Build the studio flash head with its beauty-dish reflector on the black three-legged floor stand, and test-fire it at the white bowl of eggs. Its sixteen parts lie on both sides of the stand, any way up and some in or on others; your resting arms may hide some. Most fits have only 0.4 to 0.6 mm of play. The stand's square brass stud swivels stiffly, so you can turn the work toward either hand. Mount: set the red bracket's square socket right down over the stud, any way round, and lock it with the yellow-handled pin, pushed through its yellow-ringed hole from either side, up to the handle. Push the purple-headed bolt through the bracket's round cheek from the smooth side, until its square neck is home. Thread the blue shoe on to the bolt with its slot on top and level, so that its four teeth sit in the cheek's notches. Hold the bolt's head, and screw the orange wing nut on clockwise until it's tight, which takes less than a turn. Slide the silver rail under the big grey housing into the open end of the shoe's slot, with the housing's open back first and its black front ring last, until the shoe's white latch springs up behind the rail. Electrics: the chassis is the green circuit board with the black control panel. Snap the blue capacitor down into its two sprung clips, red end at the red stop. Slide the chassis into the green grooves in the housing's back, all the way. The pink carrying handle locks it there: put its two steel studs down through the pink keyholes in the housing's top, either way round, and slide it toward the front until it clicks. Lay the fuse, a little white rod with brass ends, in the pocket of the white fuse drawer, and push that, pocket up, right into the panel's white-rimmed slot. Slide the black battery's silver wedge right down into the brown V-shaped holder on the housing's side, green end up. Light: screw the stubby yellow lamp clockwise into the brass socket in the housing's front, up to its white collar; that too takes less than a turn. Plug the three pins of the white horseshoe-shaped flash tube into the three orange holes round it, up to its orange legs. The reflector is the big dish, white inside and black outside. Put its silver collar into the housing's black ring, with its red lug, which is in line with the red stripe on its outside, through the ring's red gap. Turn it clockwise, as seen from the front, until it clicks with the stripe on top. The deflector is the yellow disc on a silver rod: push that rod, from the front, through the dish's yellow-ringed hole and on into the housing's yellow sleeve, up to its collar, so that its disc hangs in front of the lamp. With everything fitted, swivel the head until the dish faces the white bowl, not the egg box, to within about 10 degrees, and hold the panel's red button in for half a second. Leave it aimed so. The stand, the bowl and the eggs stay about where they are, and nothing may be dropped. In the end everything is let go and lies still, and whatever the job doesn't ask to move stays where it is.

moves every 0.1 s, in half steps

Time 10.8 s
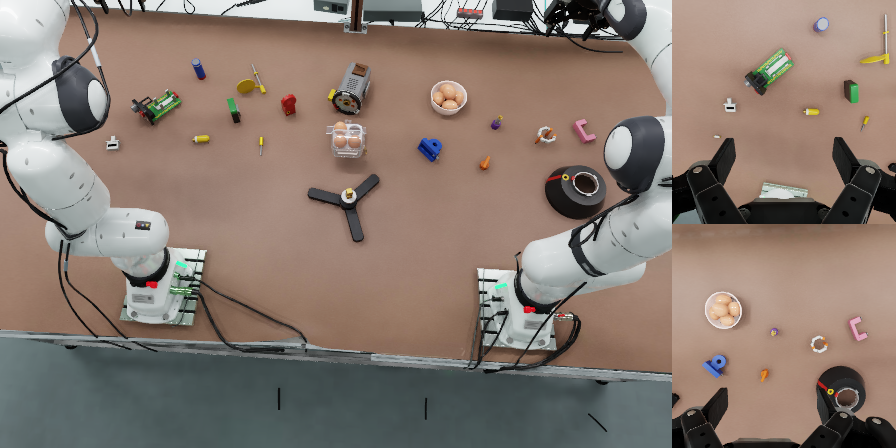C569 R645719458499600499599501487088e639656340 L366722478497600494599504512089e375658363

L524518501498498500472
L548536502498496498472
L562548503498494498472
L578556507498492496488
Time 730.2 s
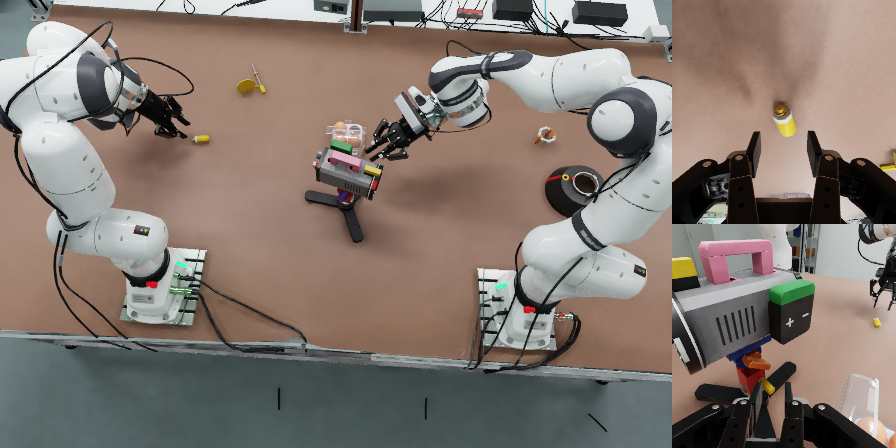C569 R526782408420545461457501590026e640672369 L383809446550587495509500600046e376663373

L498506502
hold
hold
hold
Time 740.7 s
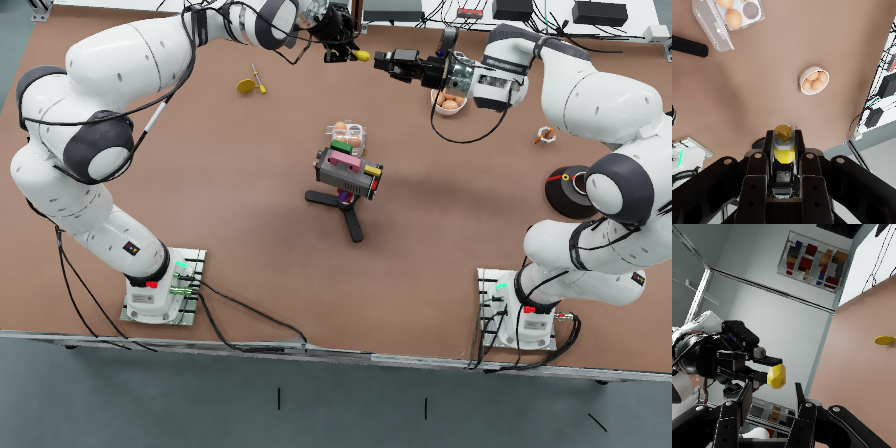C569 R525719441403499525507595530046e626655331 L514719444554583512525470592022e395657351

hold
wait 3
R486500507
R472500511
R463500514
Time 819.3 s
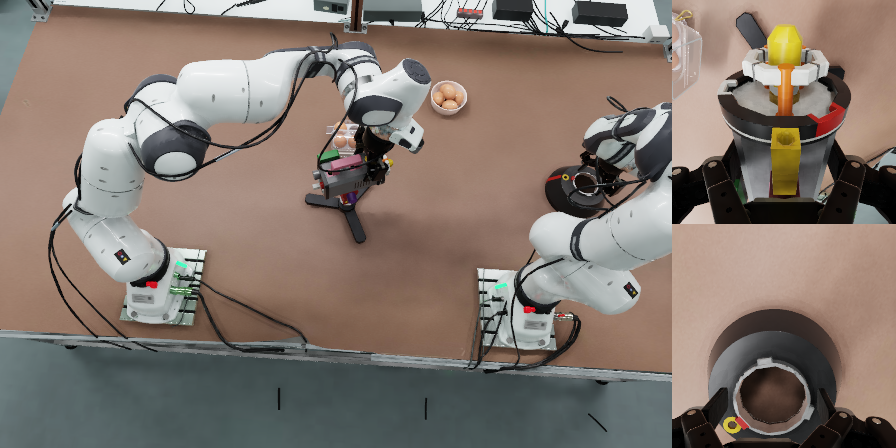C569 R696806400499600499540499408088e650656334 L519767389475596489532497405075e424676363

R498522500 L515542513
R500516500 L515542513
R500510500 L515542513
R502506500 L515542513
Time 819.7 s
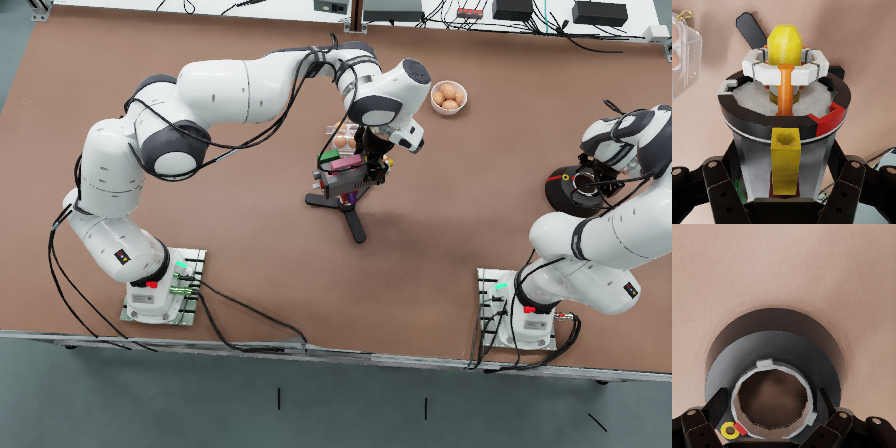C569 R696808400499600498540499408088e652656336 L519767389475596489532497405075e424676363

R502504500 L515542513
L515542513
L515542513
R498504496 L515542513
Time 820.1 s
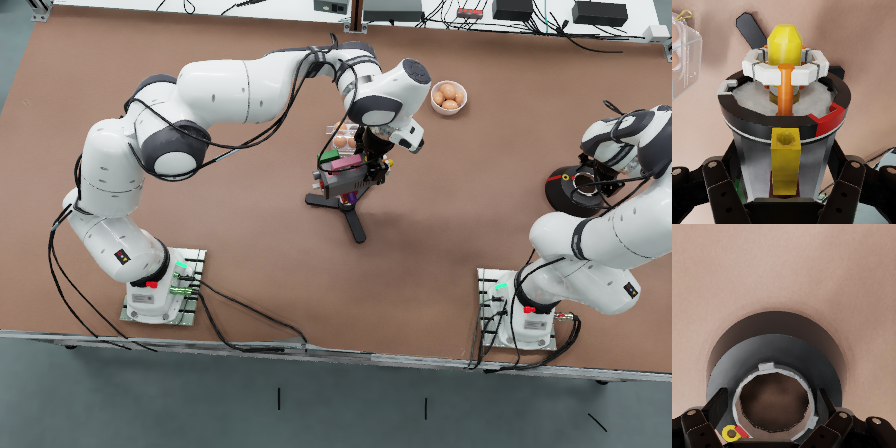C569 R696808401500600500540500408088e652657336 L519767389475596489532497405075e424676363

R498502494 L515542515
R496500494 L515542515
R498500496 L515542513
R498498496 L515542513
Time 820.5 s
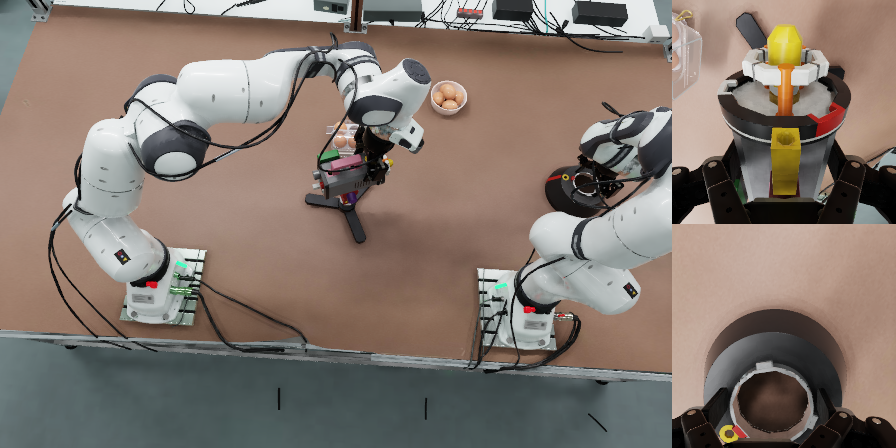C569 R696809400500600500540500408088e652657336 L519767389475596489532497405075e424676363

L515542513
R500496498 L515542513
R500496500 L515542513
R500496500 L515542513
R500496500 L515542513
R502496500 L515542513
R502496500 L515542513
R502496500 L515542513
R500496500 L515542513
R500496500 L515542513
R500496500 L515542513
R500496500 L515542513
L515542513
L515542513
L515542513
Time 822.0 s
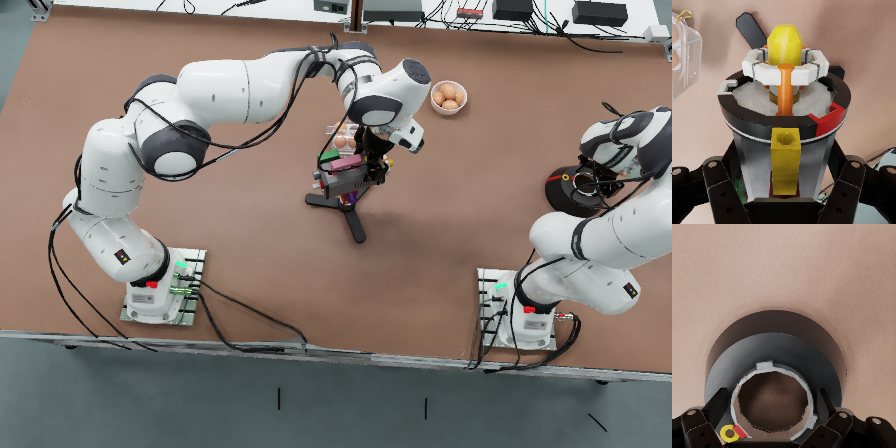C569 R696809400500600500540500408088e652656336 L519767389475596489532497405075e424676363

R498500498500500500460 L515542513
R498500496500500500460 L515542513
R498500496500500500460 L515542513
R498502496500500500460 L515542513
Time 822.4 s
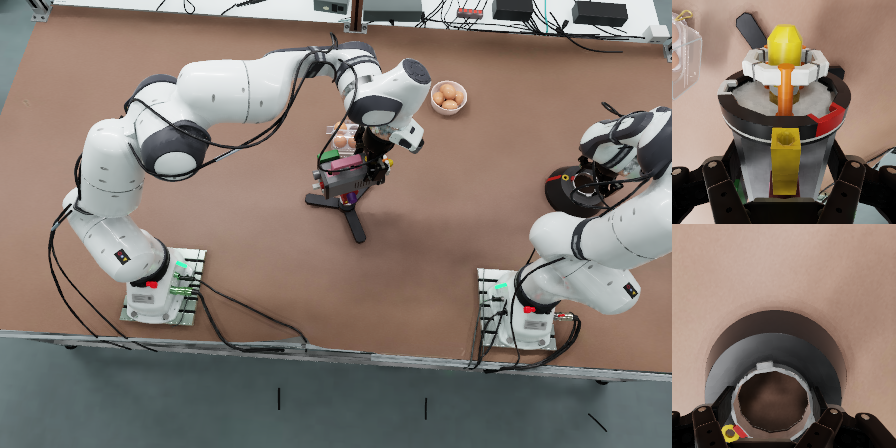C569 R696809400500600500540500408078e652656335 L519767389475596489532497405075e424676363

R500500498500500500460 L515542515
R500500500500500500460 L515542513
L515542513
L515542513
L515542513
L515542513
L515542513
L515542513
L515542515
L515542515
L515542513
L515542513
L515542513
L515542513
L510532512
L506520508
L502510504500500500490
L498500500
L498500500500500500514
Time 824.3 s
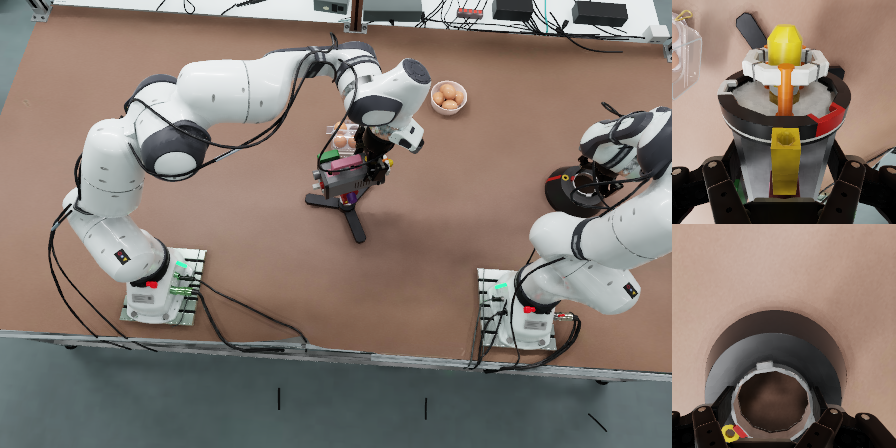C569 R696809400500600500540500408078e652656335 L519766389475596489532497405075e424676363

L498500500500500500514
L498500500500500500514
L498500502500500500511
L498500510
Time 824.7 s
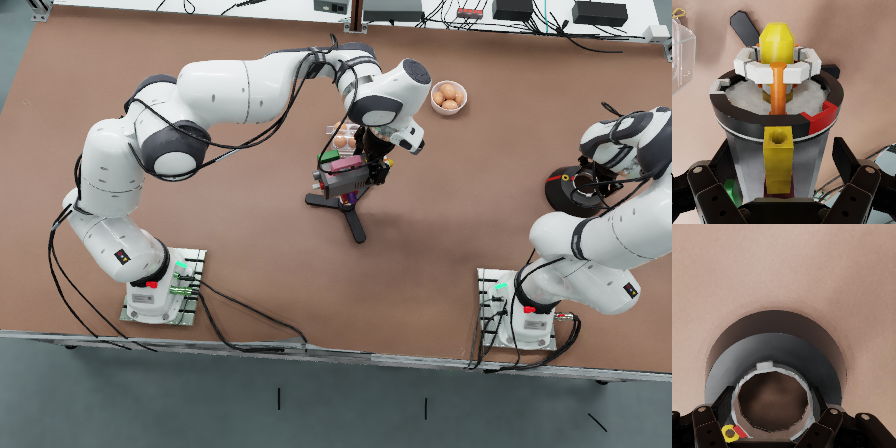C569 R696809400500600500540500408078e652656335 L519766387475596487533496406088e424676363

L496500512
L496500512
L498500512
L498500510
L498500508
